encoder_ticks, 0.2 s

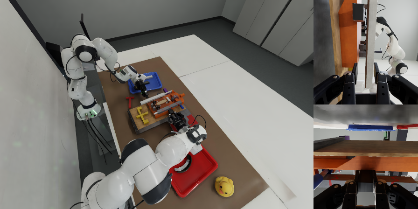R joints -9 35 19 -108 89 102 35, 587 -64 123, -2 100 1, -100 -2 -2, 25. L joints -20 13 16 -137 -95 89 58, 477 154 142, 6 -100 -1, 3 -1 100, 33. Camera 245 -528 951, 26 55 -79, 90 -43 0
1944,2451,2263,818,3060,3206,2448,25,1824,2192,2232,494,972,3056,2710,33

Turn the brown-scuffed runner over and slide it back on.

1948,2449,2262,814,3058,3216,2463,0,1818,2151,2229,451,972,3058,2734,33
